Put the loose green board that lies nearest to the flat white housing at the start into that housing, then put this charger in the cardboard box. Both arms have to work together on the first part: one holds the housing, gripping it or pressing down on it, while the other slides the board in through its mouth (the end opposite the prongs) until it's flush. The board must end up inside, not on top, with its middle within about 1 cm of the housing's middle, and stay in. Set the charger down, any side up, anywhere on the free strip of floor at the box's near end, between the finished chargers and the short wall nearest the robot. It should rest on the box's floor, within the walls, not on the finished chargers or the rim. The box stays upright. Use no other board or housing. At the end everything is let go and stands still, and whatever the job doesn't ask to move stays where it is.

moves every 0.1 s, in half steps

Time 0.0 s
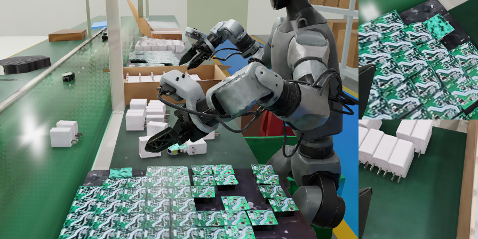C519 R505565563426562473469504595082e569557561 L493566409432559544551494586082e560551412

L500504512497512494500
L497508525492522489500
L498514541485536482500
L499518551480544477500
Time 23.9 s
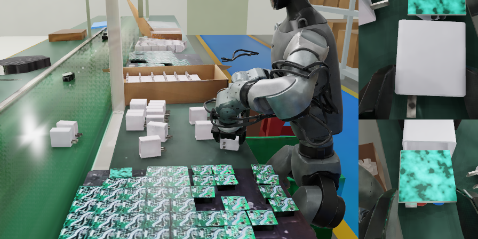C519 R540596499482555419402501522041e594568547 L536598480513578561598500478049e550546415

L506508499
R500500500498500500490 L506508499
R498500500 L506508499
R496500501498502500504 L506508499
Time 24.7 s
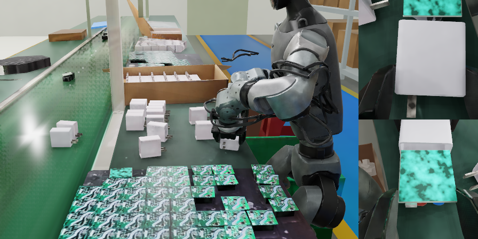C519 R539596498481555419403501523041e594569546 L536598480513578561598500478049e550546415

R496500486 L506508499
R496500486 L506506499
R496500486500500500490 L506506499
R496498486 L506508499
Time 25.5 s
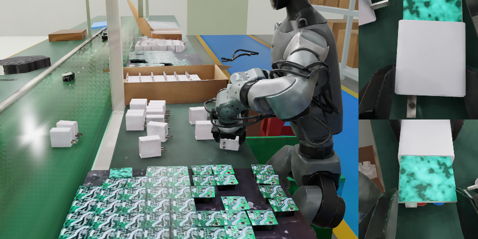C519 R539596495482555419403501523041e592570545 L536598480513578561598500478049e550546415

R498500498498500502490 L506508499
R500500498498500502504 L506506499
L506508499
L506508499
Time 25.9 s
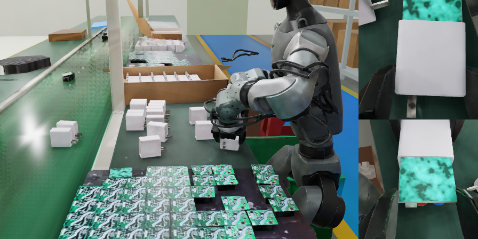C519 R539596495481555418403500523041e592570545 L536598480513578561598500478049e550546415

R498502500500500500490 L506506499
L506508499
R500500500500502498504 L506508499
L506506499
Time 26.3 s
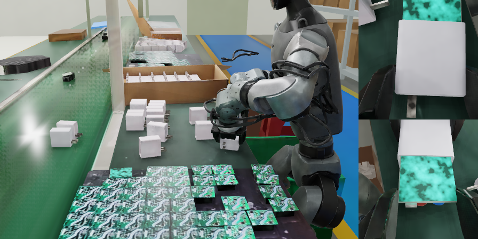C519 R539596495481555418403500523041e592570545 L536598480513578561598501478049e550546415

L506508499
L506508499
R498500500500500500490 L506508499
R497500494500500500504 L506506499
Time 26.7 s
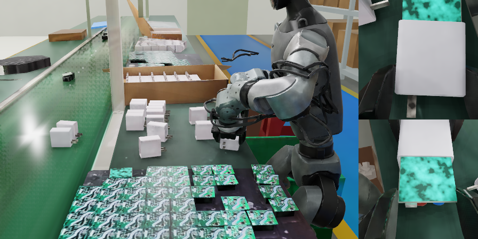C519 R539596495481555418403501523041e592570545 L536598480513578561598501478049e550546415

R496500488 L506506499
R495500480 L506508499
R495500477500498502490 L506508499
R495498477 L506508499
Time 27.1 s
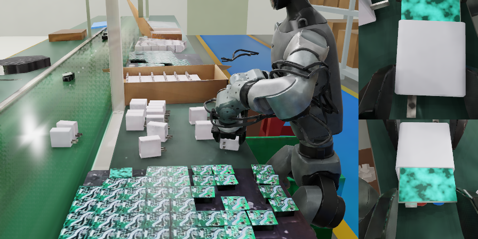C519 R538596492481555418403501523041e591571544 L536598480513578561598501478049e550546415

R497500478500498500504 L506508499
R498500486500500500514 L506506499
R499500494500500500514 L506508499
R498498498500500500510 L506508499
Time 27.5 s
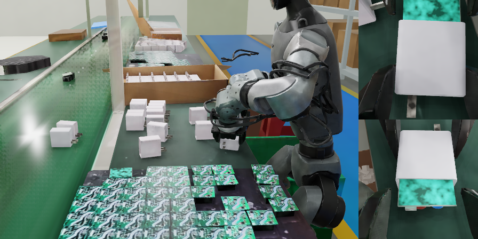C519 R537596490481554418403501523053e590571543 L536598480513578561598501478049e550546415

L506508499
L506508499
L506508499
L506506499
R503500508 L506508499
R505502518 L506508499
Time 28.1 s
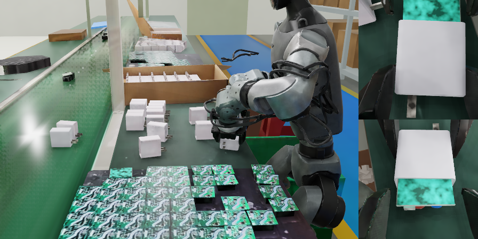C519 R537596491481555419403501523053e590571543 L536598480513578561598501478049e550546415

R506500527 L506506499
R506500529 L506506499
R505502520500500500462 L506508499
R501502510500500500462 L506508499
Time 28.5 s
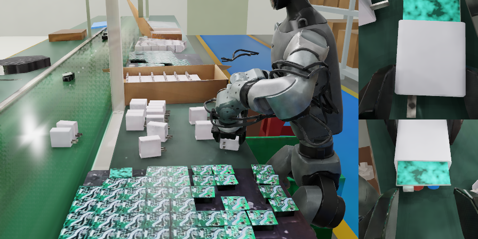C519 R538595494480555419403499523031e592570545 L536598480513578561598501478049e550546415

R503502504500500498475 L506508499
R503502504500500498494 L506508499
R503502504 L506506499
R503504504 L506506499
R503504504 L506508499
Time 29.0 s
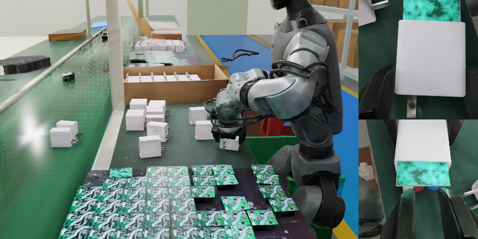C519 R538595494480555419403499523016e592570545 L536598480513578561598501478049e550546415

R500504498 L506508499
R499504492 L506508499
R498504484 L506508499
R499504482 L506508499
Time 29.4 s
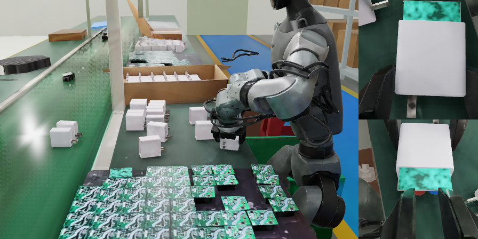C519 R538595492481554418403500522016e591571544 L536598480513578561598501478049e550546415

R498504486 L506508499
R498502486 L506506499
R498502484 L506506499
R498502488 L506506499
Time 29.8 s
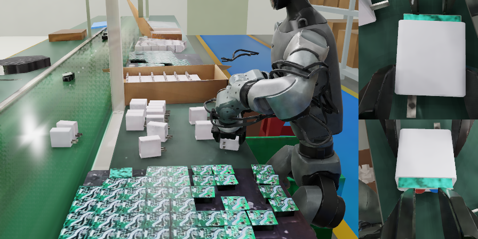C519 R537596490482555418403501523016e590571543 L536598480513578561598501478049e550546415

R499502490 L506508499
R499500490 L506508499
R499500492 L506506499
R499502496 L504506499
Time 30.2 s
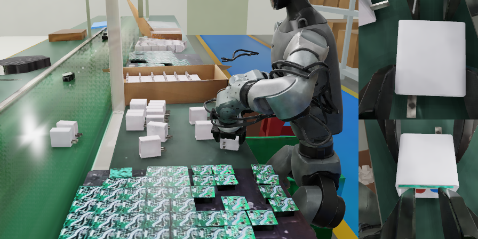C519 R537596489482555418403501522016e589572542 L536598480513578561598501478049e550546415

L504506499
L506506497
L506506497
L506506499
L506506499
L506506497
L506506497
L506506499
L506506499
L506506497
L506506497
R501496508 L506506499500500498515
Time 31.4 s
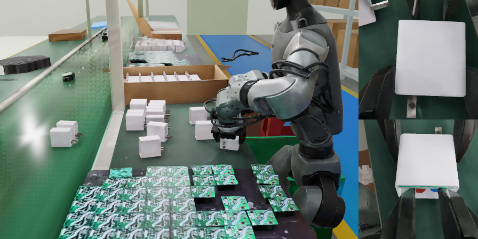C519 R537596489482555418403501522016e589572542 L536598480513578561598500478050e550546415

R502494514 L506506497500500498515
R503490520502498500509 L503490492500502498511
R505486523502494500509 L498470486
R507484519510484497513 L494448471500498500500
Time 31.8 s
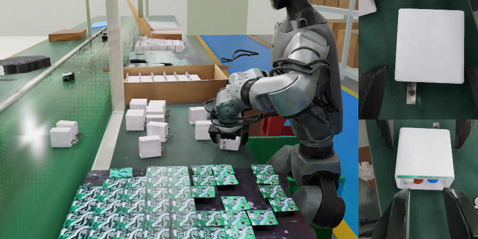C519 R537595492483557419402500520026e588571544 L535596477512580559598500479062e552543413

R504480516514476496509 L495434464504496497500
R505480509522462497514 L490434445508488497500
R511482505528454496510 L488438433514482498500
R508484501532448497516e390466534 L480442418516476500500
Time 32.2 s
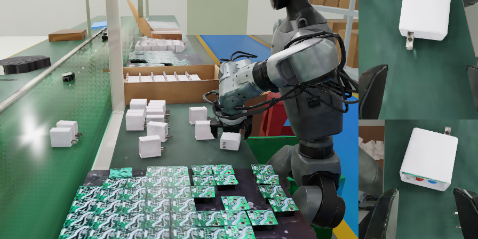C519 R537590493501567426400497496043e575569548 L534588465509580560599498488062e559527411

R508486501534448497511e387454528 L472440419521472503500
R514488502534448497516 L469442413521470503500
R514488500532448499510 L472446407521466503500
R508490501533448503513 L477456412516470502500
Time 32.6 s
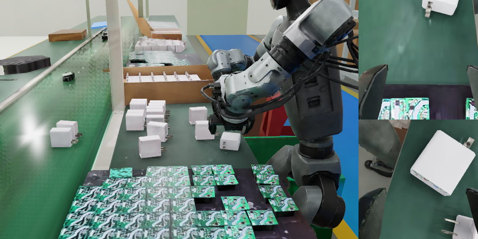C519 R538587492521580444407498463062e556561550 L530579449497573568600499504062e563513414

R502492502533448507508e417440486 L480464420512472502500
R499496496530448512507e422438479 L487478449506482501500
R501500492528448512500 L492488473502490502500
R500504484522448515500 L497496490
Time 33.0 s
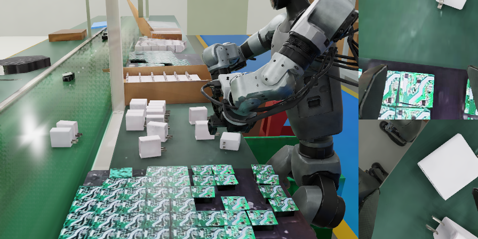C519 R538586490528591468425499434070e543552546 L528575442491570571599499513062e564511415

R495504480523448519500 L497498492
R489504481522448523500 L497498494
R487502480520448525500 L497498494
R485502480516448526500 L497498494
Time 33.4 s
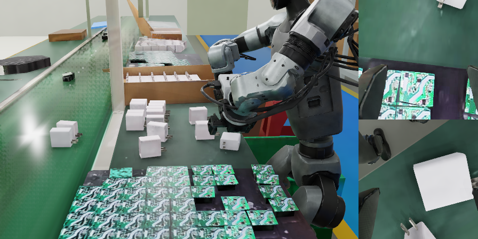C519 R538587486523597488453501412070e535545537 L528575442491570571599499513062e564511414

R485502480512450527500 L497498494
R485500482507458523500e479454465 L497498494
R484498484505466521500e482450470 L497498494e512504496
R488496490502482512500 L497498494e512504496
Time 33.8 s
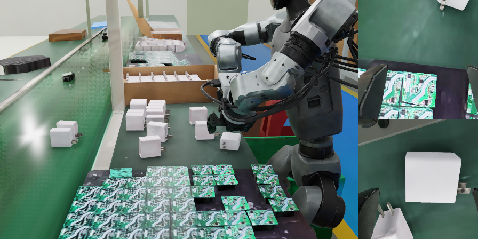C519 R536587483511599499478502403070e531538531 L527574442489569571599501514062e565512414

R495498493501494504500 L503502493
R491494493 L511508494497498492500
R489492494 L506504497
R489490494 L503504495
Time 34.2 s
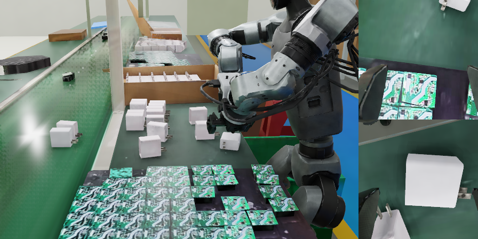C519 R537588483511599501480503402070e531537530 L527575442490570571599499515062e566512414

R489490494 L503502495
R489490494 L501502496
R489490494496504503500 L501502496
R489490494496504503500 L501502496
R489490494496504503500 L501502496
R489490494 L501502496
R489490494
R491490493
R493492495
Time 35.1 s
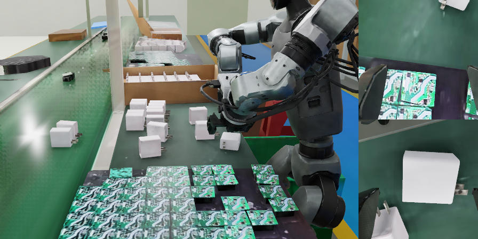C519 R536587483510599499480502402070e531537530 L528575442490570571599499515062e565512414

R496496499
R496498499
R496498499
R496498499
R498496498
